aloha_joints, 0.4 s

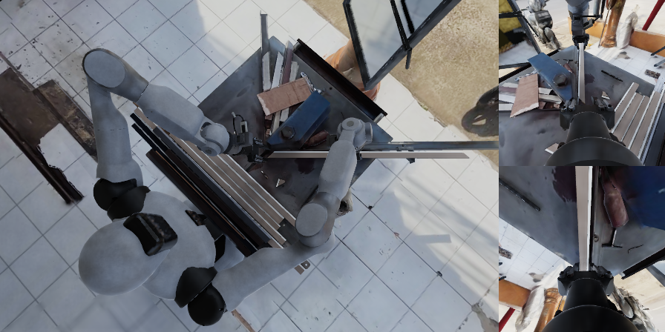R joints -140 -81 82 40 5 16 -69, 744 -217 55, 29 -27 -92, 68 74 0, 28. L joints 112 49 -73 -126 -126 15 -27, 460 21 112, 48 -43 -76, -66 -75 0, 42. Camera 222 -126 1219, 13 15 -98, 74 -67 0
[1.953, 0.852, -1.277, -2.196, -2.195, 0.265, -0.464, 0.47, -2.450, -1.417, 1.426, 0.691, 0.095, 0.282, -1.206, 0.32]

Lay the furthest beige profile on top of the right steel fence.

[1.927, 0.826, -1.263, -2.232, -2.212, 0.286, -0.478, 0.47, -2.488, -1.466, 1.432, 0.574, 0.108, 0.312, -1.229, 0.00]
